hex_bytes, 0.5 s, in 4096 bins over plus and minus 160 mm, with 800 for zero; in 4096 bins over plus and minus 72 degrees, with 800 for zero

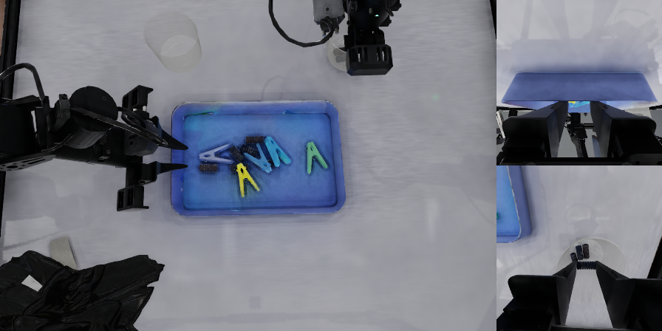R 173 656 352, -1 100 1, -3 -1 100, 29. L -107 667 157, 78 63 1, -1 0 100, 25. Camera 707, 0 98 21, 100 0 0

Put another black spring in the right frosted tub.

8127FC7F08057FD7FA726800800800800800800B1A
